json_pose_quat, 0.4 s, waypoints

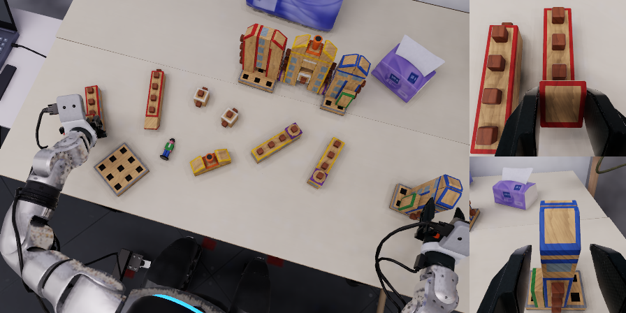R 408 -347 153, 96 3 -28, 3 -100 -1, 48. L 289 433 56, 57 42 -70, 59 -81 0, 31. Camera 137 -22 857, 26 12 -96, 43 -90 0
{"right": {"position": [0.408, -0.347, 0.153], "rotation": [0.012, -0.799, -0.011, -0.601], "gripper": 0.048}, "left": {"position": [0.289, 0.433, 0.056], "rotation": [0.119, -0.877, -0.288, -0.366], "gripper": 0.031}}

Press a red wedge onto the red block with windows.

{"right": {"gripper": 0.050}, "left": {"position": [0.284, 0.430, 0.043], "rotation": [0.118, -0.881, -0.288, -0.356], "gripper": 0.000}}
